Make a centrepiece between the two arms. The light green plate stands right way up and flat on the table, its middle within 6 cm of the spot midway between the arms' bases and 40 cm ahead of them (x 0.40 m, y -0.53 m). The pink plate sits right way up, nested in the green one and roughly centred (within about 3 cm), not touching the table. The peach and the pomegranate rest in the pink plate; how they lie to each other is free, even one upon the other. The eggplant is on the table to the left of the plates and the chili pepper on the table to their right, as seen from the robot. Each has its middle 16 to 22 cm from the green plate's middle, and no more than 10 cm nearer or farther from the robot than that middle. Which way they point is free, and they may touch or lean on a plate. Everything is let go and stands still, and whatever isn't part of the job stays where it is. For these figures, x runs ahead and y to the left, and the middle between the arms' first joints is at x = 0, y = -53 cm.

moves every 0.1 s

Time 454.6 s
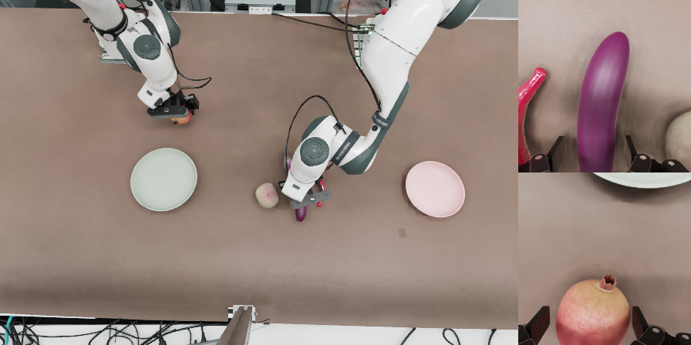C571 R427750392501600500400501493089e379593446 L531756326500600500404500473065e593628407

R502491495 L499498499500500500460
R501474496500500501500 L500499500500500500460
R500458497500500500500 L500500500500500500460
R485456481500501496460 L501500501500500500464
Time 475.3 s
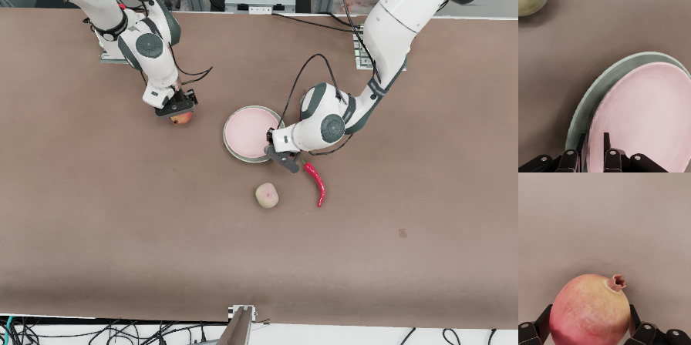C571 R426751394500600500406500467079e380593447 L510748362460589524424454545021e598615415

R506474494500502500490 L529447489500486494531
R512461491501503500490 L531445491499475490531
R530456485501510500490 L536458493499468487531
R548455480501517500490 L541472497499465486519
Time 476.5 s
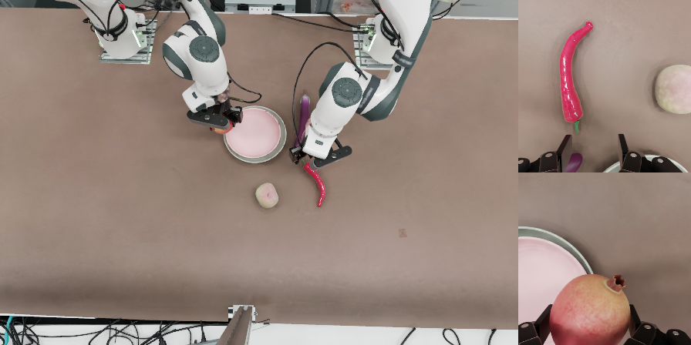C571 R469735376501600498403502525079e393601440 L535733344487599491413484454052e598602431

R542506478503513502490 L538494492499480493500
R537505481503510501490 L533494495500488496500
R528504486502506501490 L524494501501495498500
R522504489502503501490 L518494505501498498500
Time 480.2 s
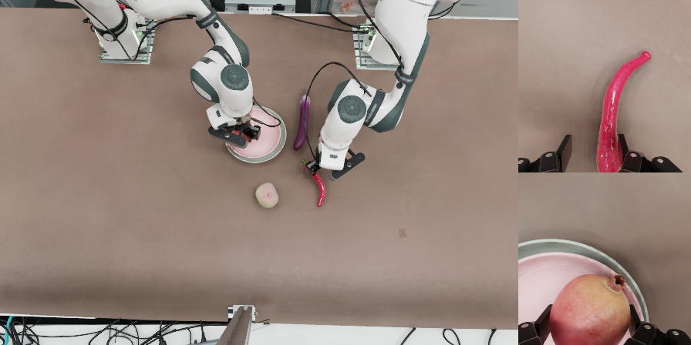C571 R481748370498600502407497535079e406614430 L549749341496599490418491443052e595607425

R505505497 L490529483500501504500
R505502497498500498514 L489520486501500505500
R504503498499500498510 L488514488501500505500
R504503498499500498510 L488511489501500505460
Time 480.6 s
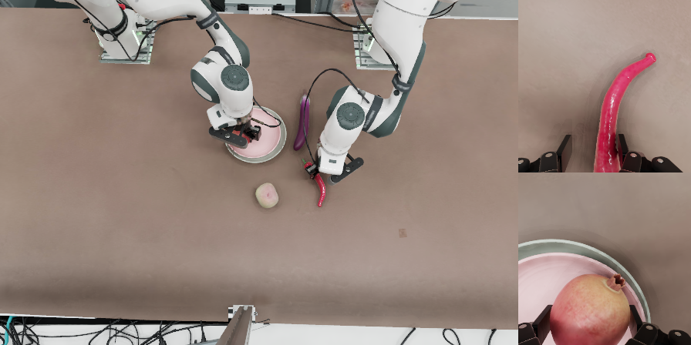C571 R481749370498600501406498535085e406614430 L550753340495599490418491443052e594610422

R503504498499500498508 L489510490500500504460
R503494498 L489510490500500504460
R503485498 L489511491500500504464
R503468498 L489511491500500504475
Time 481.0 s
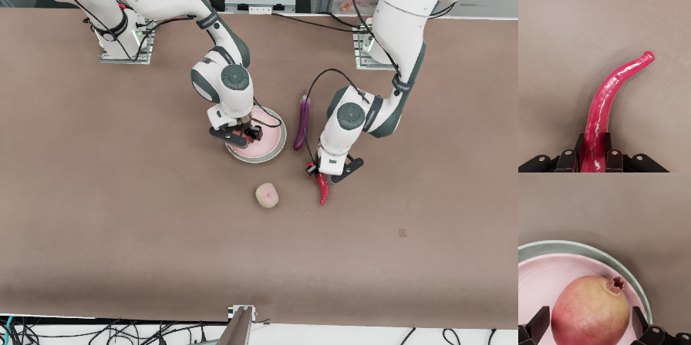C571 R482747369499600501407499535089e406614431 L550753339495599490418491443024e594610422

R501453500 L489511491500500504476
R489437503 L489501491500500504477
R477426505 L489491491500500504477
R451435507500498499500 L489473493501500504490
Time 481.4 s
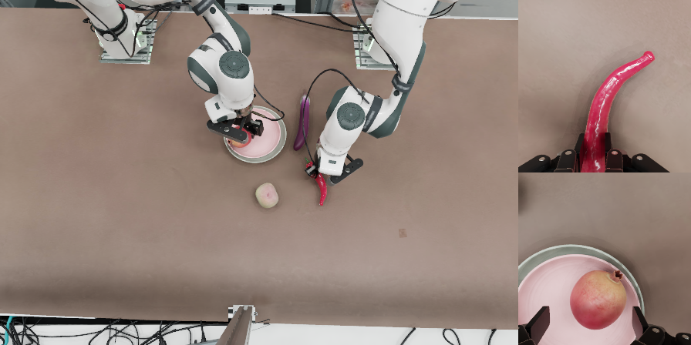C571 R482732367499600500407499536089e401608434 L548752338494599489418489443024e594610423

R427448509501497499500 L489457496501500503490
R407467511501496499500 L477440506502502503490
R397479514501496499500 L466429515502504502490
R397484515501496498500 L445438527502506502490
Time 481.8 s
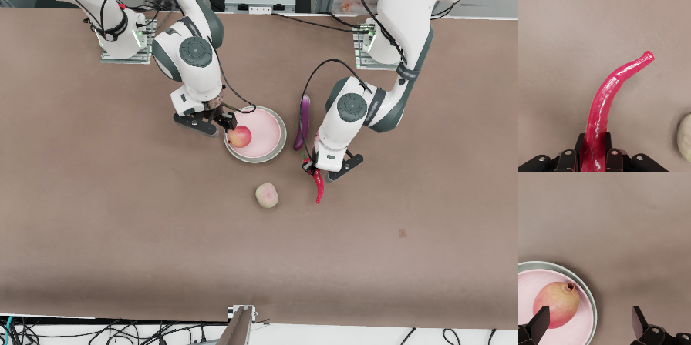C571 R458722366497600501406497534089e388598442 L542737338492599490417488445024e596605427

R401486516500495497500 L429453535501507501490
R404485515499495497500 L418475539501508500490
R406484515499495496500 L415493539500509499490
R407484514498495496500 L414502536500509499490
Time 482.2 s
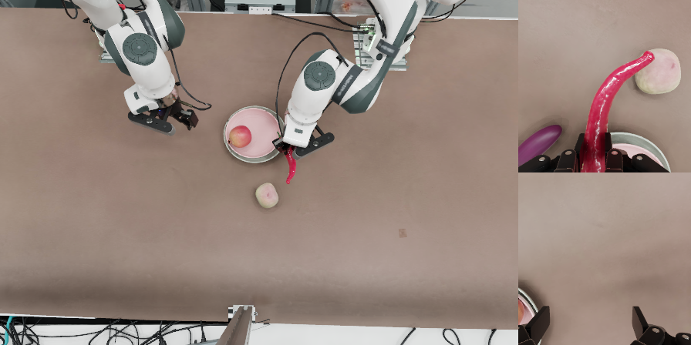C571 R430718367497600502405496531089e375591451 L518726352489599491413486453024e592602434

R408483514498495496500 L415506531500510499490
R409484513498495496500 L414508527501510499490
R410484513497494497500 L412509525501510498490
R414485512497494497500 L411508525500510498490
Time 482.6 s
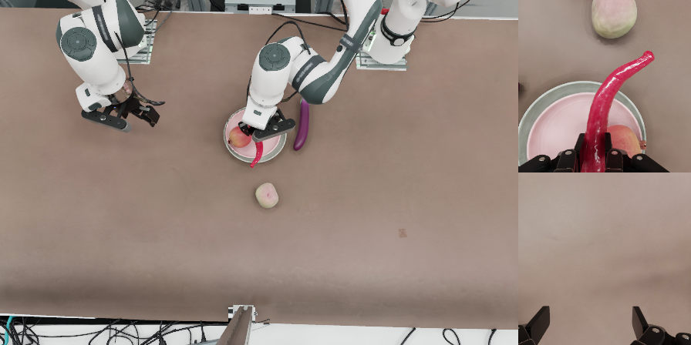C571 R403715367499600503404498529089e365588460 L494726364489599493408487463024e583607435

R417485512497494498500 L409508525500510499490
R423486512497495500500 L410509525500509499490
R428487511497495501500 L413510524500508499490
R437488511497495501500 L420517519500507499490
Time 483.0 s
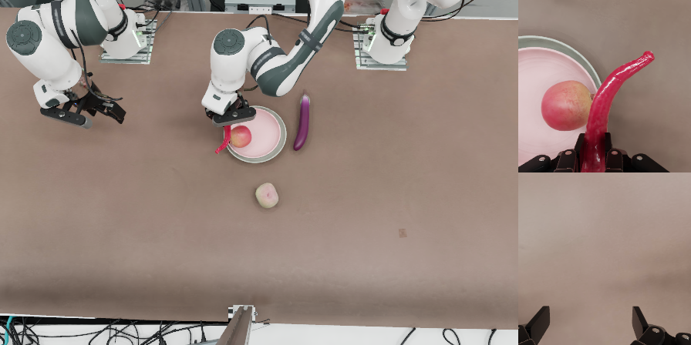C571 R381712367501600502404501528089e358587468 L469727375489599494405487473024e572617435

R444489510498495501500 L427523516500506499490
R452490510498495502500 L441533509500505499490
R458491509498495502500 L452541504500503500490
R467492509498495502500 L468544498500502500490
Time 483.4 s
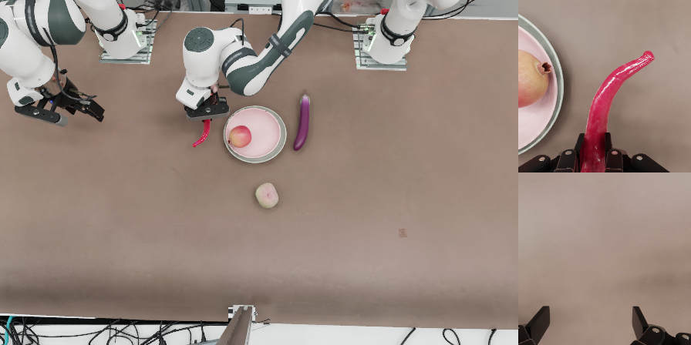C571 R367710368502600502404501527089e355587471 L453734381489599495403488479024e562629435

R474493509498495502500 L480543494
R482494508498496502500 L488535491
R488495508497496502500 L491526491
R492496508497496502500 L492516491
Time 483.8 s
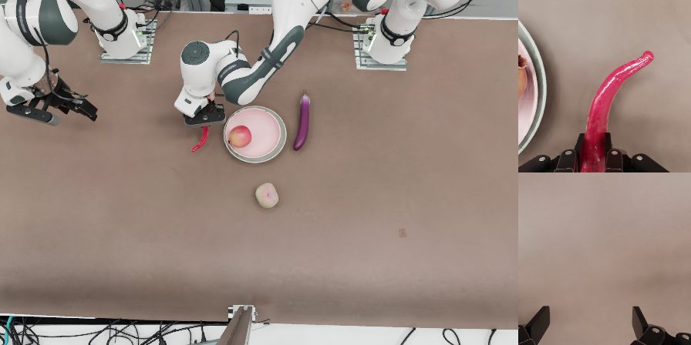C571 R364709368502600502404501526089e354587472 L451744381490599495403489480024e559637433

R493496508497496502500 L493509492
R493496508497496502500 L493505492
R493496507497496502500 L494503493
R493495507497496502500 L494504493
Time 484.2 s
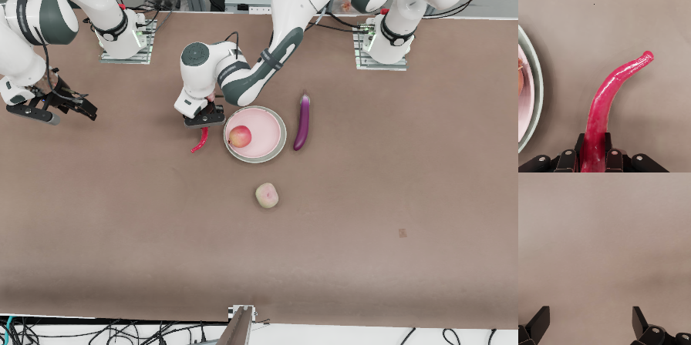C571 R363709368501600502403501525089e354587472 L450745381490599495403489480024e558638433

R494495506497497501500 L495505493
R495496505498497501500 L495505493
R495497504498497501500 L495505494
R496498504498497502500 L495505494
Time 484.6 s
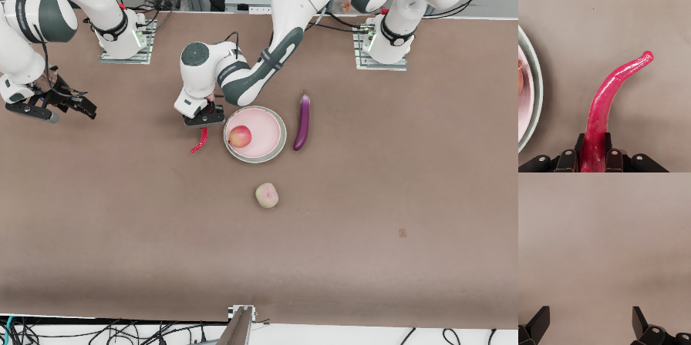C571 R363709369501600502403501525089e354587474 L450744381489599495403489480024e558638433

R496498504498498502500 L495505494
R496498504498498501500 L495505494
R496497503 L495505494
R496497503 L495505494
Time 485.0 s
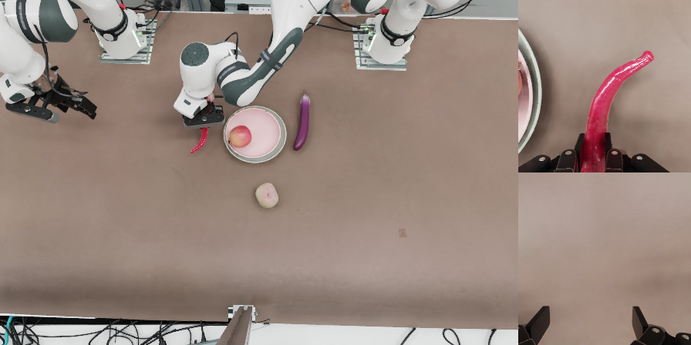C571 R363709369501600502403501524089e354587474 L450745380489599494403489480024e558638433

R496497503 L496505495
R496497503 L497504497
R496497503498498501500 L498502498
R497497503
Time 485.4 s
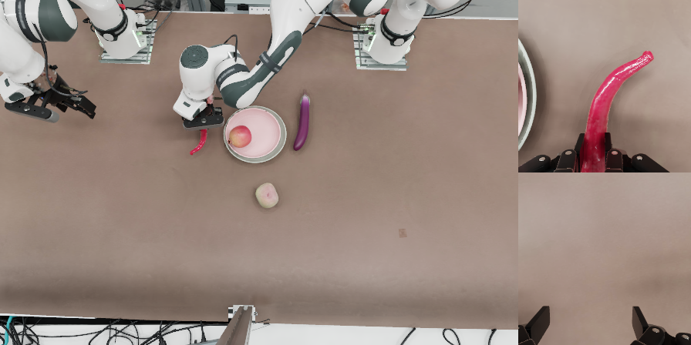C571 R362709369501600501403500524089e354587474 L449746380489599494403488480024e558640432

R498498502
hold
hold
hold
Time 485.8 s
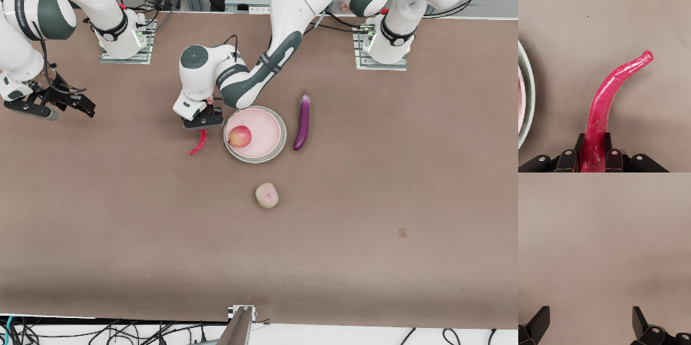C571 R362708370501600501403501524089e353587476 L449746379489599494403488480024e558640432

hold
hold
hold
hold
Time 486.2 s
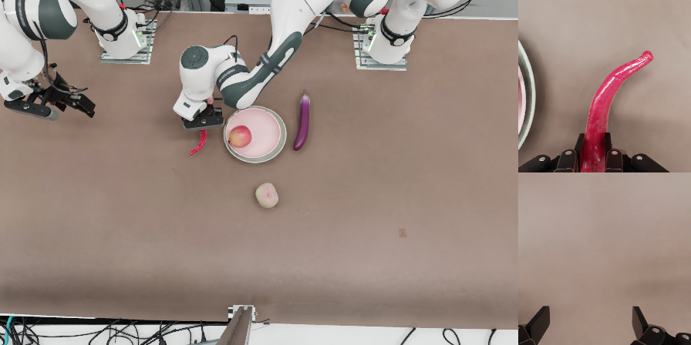C571 R362708370500600500403500523089e353587476 L449746379489599495403488479024e558640432

hold
L500507500
L500514500
L500521500
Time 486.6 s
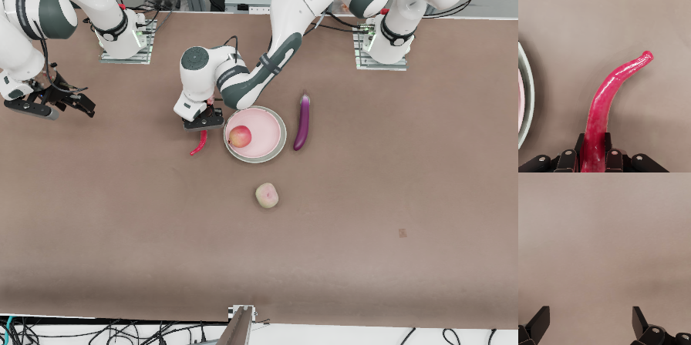C571 R362708370500600500403500523089e353587476 L449747380489599495403488479024e557641432

L500524500
L500522500
L499517499
L499509499
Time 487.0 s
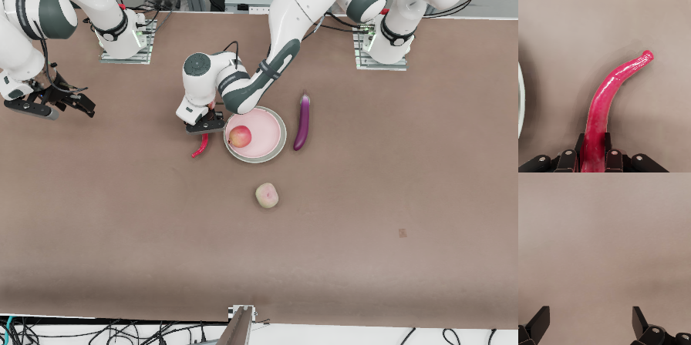C571 R362708370500600500403500523089e353587476 L449753380488599495403488479023e557644431

L500507499
L500507499500501500529
L500507499500501500529
L500507499500501500529
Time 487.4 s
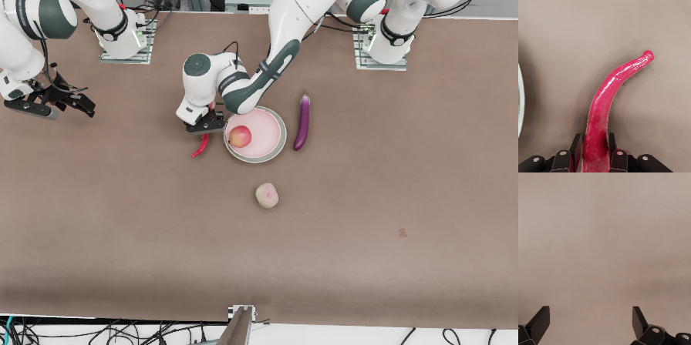C571 R362708370500600500403500523089e353587476 L449753380489599495403488479038e557644431

L500507499500501500521
L499495499500501500508
L499483499
L500466499
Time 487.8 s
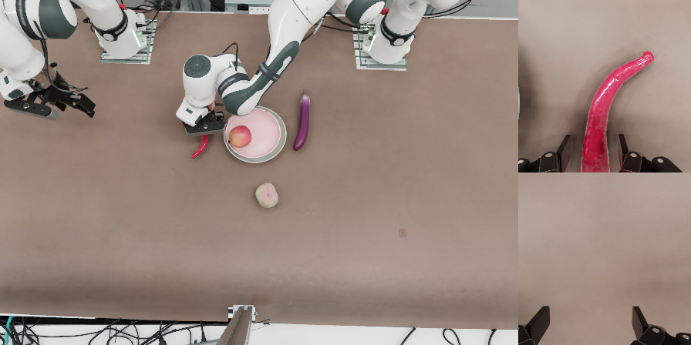C571 R362708370500600500403500523089e353587476 L448753379488599494403487479052e557645431

L502452500
L514440494500499498537
L525432486501497497537
L545443470502493496537
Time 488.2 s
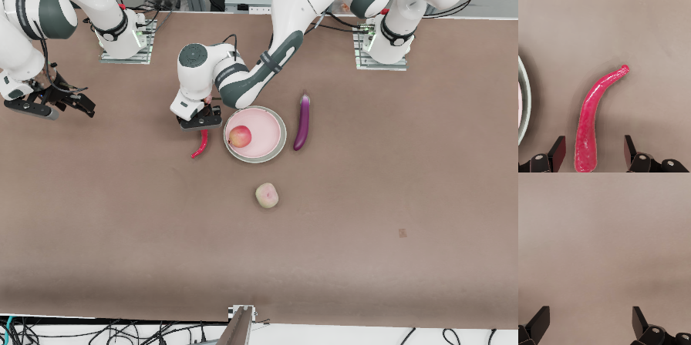C571 R362708370500600500403500523089e353587476 L448739375487599493404485478071e559639431

L561459457502491496525
L573478449503488496512
L579492446504487496500
L579497448504486496500
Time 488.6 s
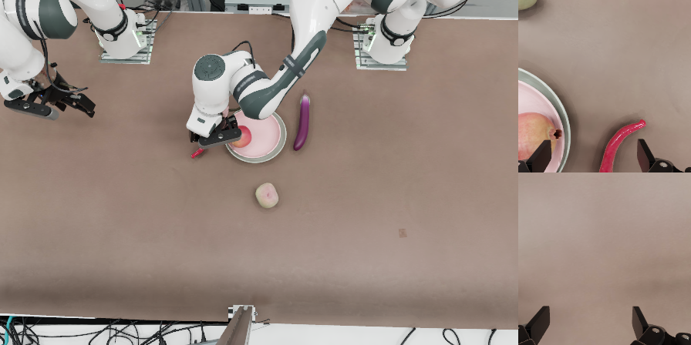C571 R362708370500600500403500523089e353587476 L465732356490599492406488467089e566632426

L575497451505486497500
L569495457505487497500
L564494460505488498500
L558493466505490498500
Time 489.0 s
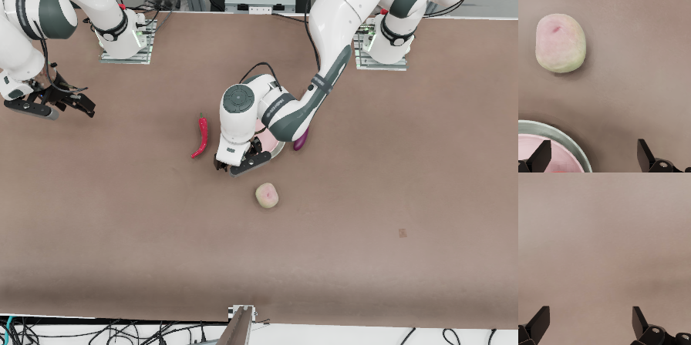C571 R362708370500600500403500523089e353587476 L484733337494599492412491454089e573631419

L553492470505492499500
L546492476504494499500
L541491479504495500500
L534491484504496500500
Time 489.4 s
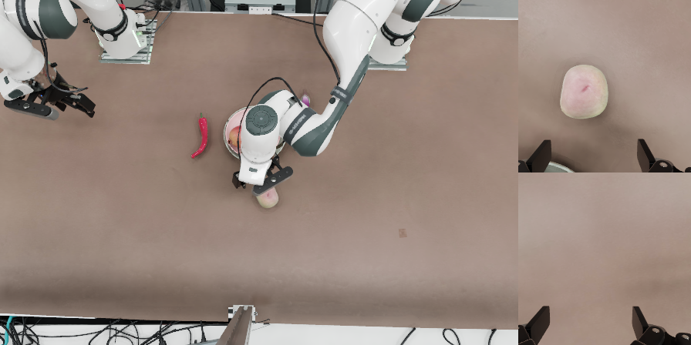C571 R362708370500600500403500523089e353587476 L497733326496600492416492447089e577631415

L529491488504497500500
L522491493504499500500
L517491496504500500500
L510492502504501501500
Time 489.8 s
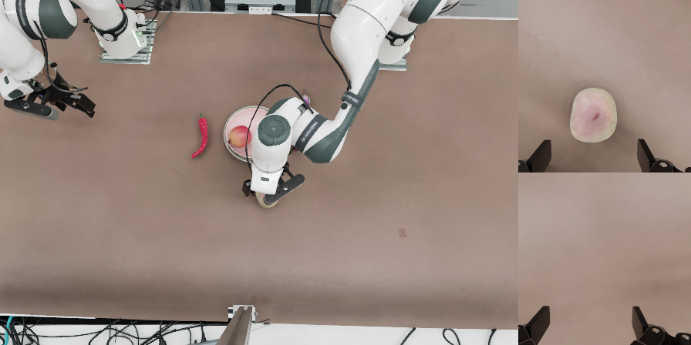C571 R362708370500600500403500523089e353587476 L504733321497600492417493444089e579631414

L506493505504501501500
L503494507504501501500
L502494508504501501500
L502494508503501501500
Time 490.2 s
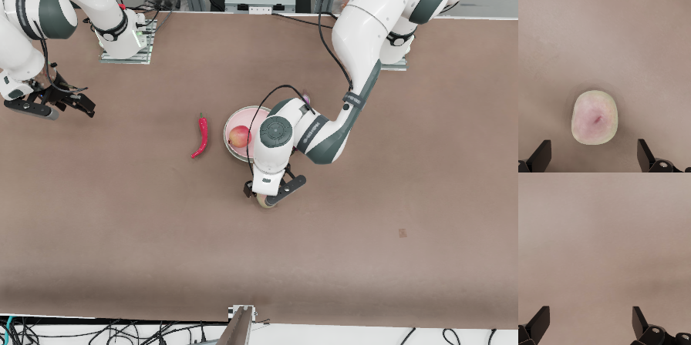C571 R362708370500600500403500523089e353587476 L504733320497600492417493444089e579631413

L502494508503501501500
L502494508503501501500
L502494508503501501500
L502494508503501501500
L502494508503501501500
L503494507503501500500
L503495506
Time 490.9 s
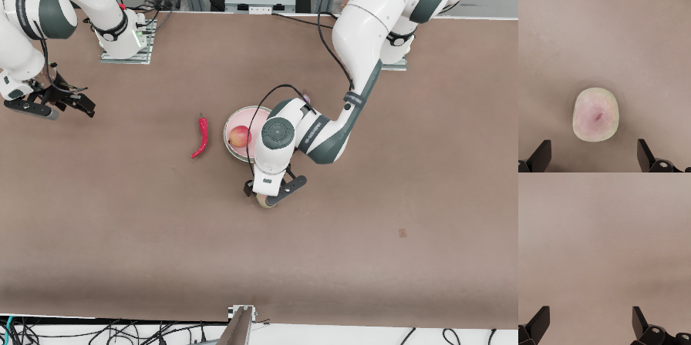C571 R362708370500600500403500523089e353587476 L504732321496600495417493445089e579631414

L502495505
L501497504
L501498503
L501499503
L502499502
L501499502
L501499502
L501499503
L501499502
L501499502
L501499502
L501499502
L501506501
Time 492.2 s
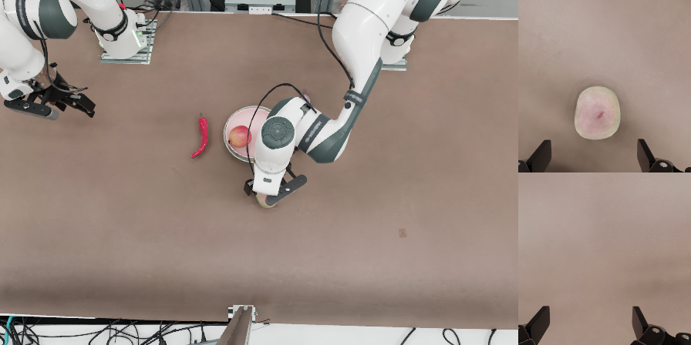C571 R362708370500600500403500523089e353587476 L504732322496600495417494445089e579630414

L501513500
L501525497
L501537495
L500546493
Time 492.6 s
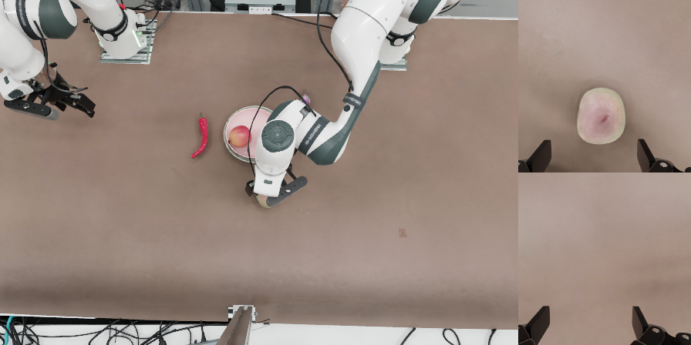C571 R362708370500600500403500523089e353587476 L506736322497600496417496445089e579632413

L498549489
L497544488
L496537487
L495528487498500503500
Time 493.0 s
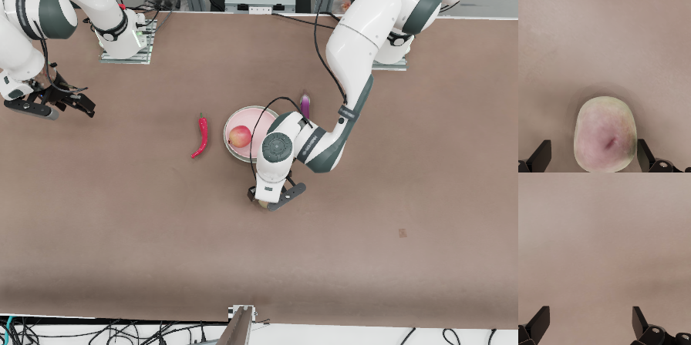C571 R362708370500600500403500523089e353587476 L507748321498600497416496445089e577638411

L495522487498500503500
L495515489
L495510490
L495507491499499502460
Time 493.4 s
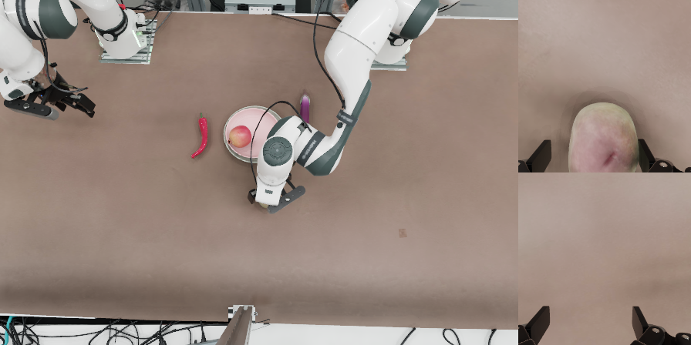C571 R362708370500600500403500523089e353587476 L507751320497600496416496445089e577640410

L495506492499499502460
L495506493499499502460
L496507494499499502460
L497499494500499502460
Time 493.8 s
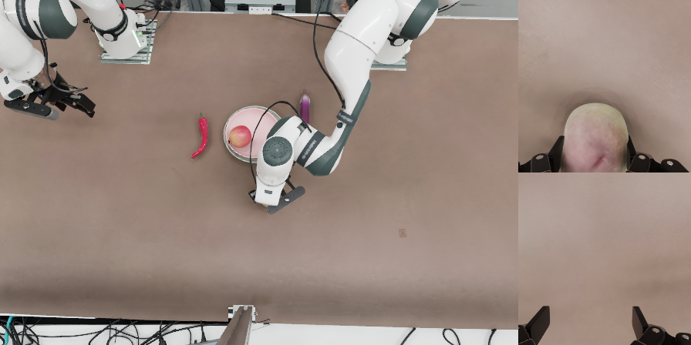C571 R362708370500600500403500523089e353587476 L506750320497600496416495445064e577640410

L497489495500499502460
L497473500500501501460
L498458507
L499452528500513501490
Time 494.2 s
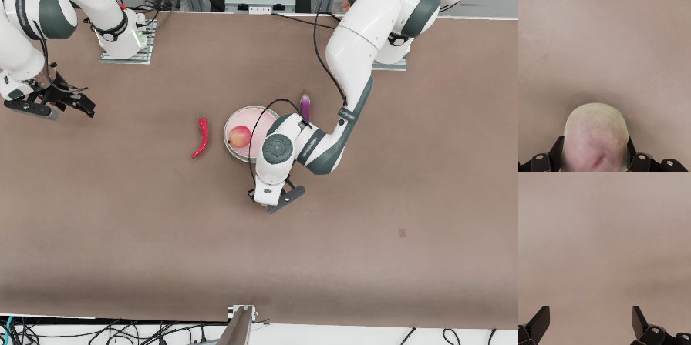C571 R362708370500600500403500523089e353587476 L505744319496600495416494447064e577637411

L499451548500523501490
L501465566501532500490
L504478575501536499490
L506490574499538499490
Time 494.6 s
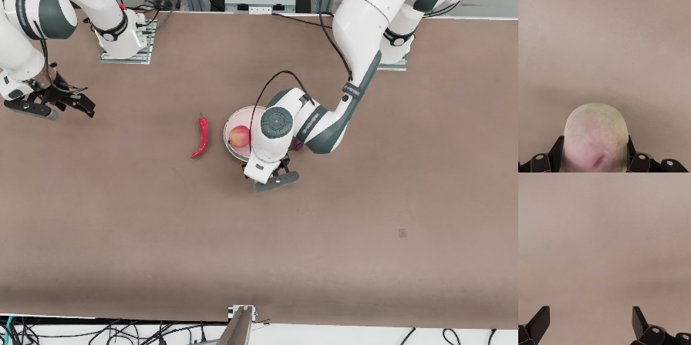C571 R362708370500600500403500523089e353587476 L502733334493600499404493474064e581624418

L508498570498540499490
L508501567497540499490
L508501565497540500490
L507499564496540500490
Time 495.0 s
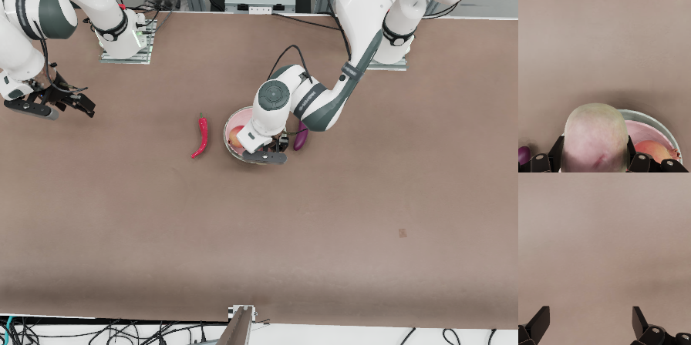C571 R362708370500600500403500523089e353587476 L502733353493600503401493513064e584614424

L507497564496540500490
L507497560496536500490
L506497557496532501490
L506500548496526501490
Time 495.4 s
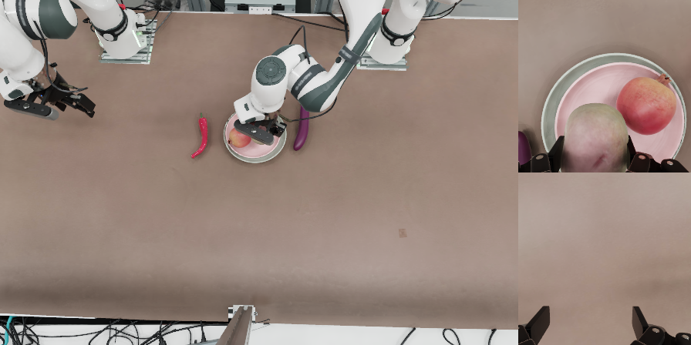C571 R362708370500600500403500523089e353587476 L501734371494600505412492546064e587608430

L506502541496521501490
L505505528496514501490
L504507517496509501490
L503504508496505501490
